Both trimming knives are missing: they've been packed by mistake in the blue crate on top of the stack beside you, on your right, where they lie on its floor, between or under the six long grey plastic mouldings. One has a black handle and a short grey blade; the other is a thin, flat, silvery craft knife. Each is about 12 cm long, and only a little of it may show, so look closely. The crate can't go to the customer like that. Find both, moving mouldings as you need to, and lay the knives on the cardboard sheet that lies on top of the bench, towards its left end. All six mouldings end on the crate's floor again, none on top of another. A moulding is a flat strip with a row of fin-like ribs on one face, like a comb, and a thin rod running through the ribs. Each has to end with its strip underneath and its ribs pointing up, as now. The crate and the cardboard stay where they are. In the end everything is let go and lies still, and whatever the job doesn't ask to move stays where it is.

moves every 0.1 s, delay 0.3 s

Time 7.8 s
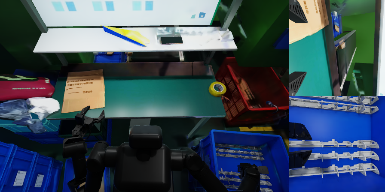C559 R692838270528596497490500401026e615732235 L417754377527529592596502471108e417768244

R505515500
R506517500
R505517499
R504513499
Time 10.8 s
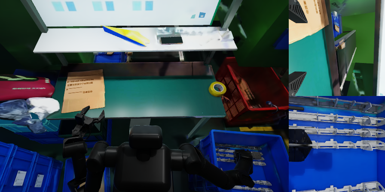C559 R698851295528596498491500400005e622741259 L417754377527529592596502471108e417768244

R501500500500500500506
hold
hold
hold
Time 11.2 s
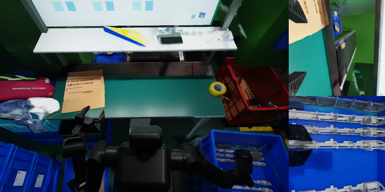C559 R698852295527596497490500400021e622742260 L417754377527529592596502471108e417768244

hold
R494481495
R488461491499500500500
R492469477498500499500
R496486467497500499500
R496495461496501500500
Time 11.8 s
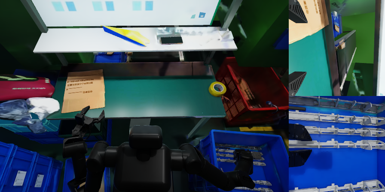C559 R696847294527596497490499400022e622740256 L417754377527529592596502471108e417768244

R496495463497500500500
R496495463497500500500
R497496465497500500500
R499496478
